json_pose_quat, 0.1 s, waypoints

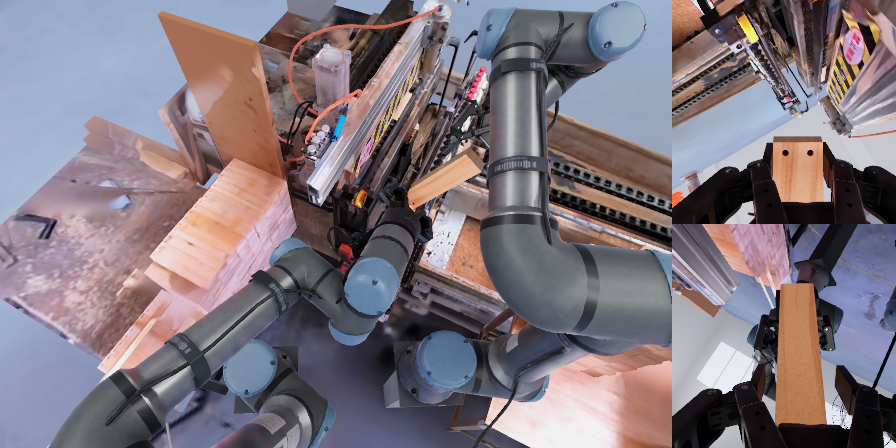R 305 -225 594, -51 74 -43, -57 -67 -47, 64. L 298 -154 504, 81 -39 -44, 58 66 47, 43. Camera -132 11 1172, 49 0 -87, -4 -100 -2
{"right": {"position": [0.305, -0.225, 0.594], "rotation": [0.365, -0.828, 0.176, 0.387], "gripper": 0.064}, "left": {"position": [0.298, -0.154, 0.504], "rotation": [0.527, 0.409, 0.744, 0.027], "gripper": 0.043}}

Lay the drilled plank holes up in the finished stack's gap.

{"right": {"position": [0.335, -0.305, 0.563], "rotation": [0.306, -0.877, 0.198, 0.313]}, "left": {"position": [0.276, -0.123, 0.576], "rotation": [0.513, 0.470, 0.713, 0.086], "gripper": 0.003}}
